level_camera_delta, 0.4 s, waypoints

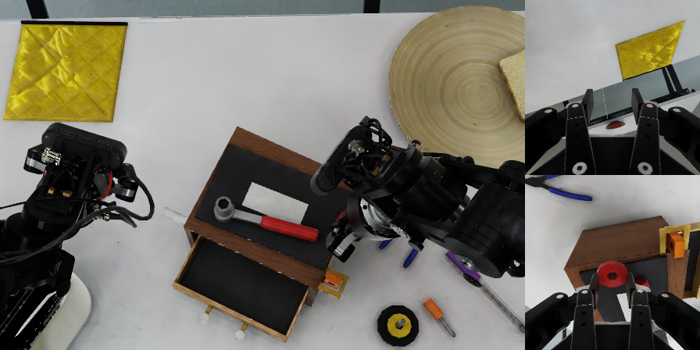R 111 1000 291, -19 96 18, -61 3 -79, 33. L -221 975 374, -1 76 65, -94 -22 25, 45. Camera 1175, 0 94 33, 100 0 0

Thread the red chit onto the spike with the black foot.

R531521470499482499467 L500500500500500500501
